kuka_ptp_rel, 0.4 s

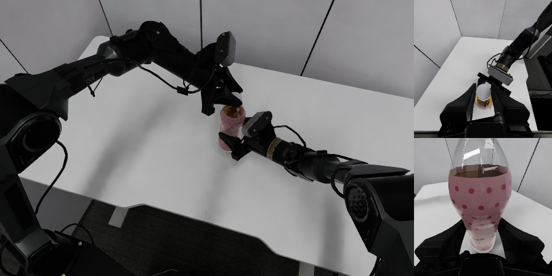R joints 22 126 -61 -56 -50 26, 407 5 89, 41 86 -32, 90 -43 0, 61. L joints -20 112 -95 -53 58 84, 406 5 226, 13 -78 -61, -99 -16 -1, 29. Camera 20 -39 696, 48 14 -86, 28 -96 0

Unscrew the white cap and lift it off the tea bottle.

R: PTP_REL {A1 3.14, A2 -1.49, A3 3.92, A4 13.31, A5 1.59, A6 -6.72}
R: GRIP(19.8)
L: PTP_REL {A1 -3.91, A2 -6.03, A3 9.39, A4 1.61, A5 -14.78, A6 -9.45}
L: GRIP(0.0)
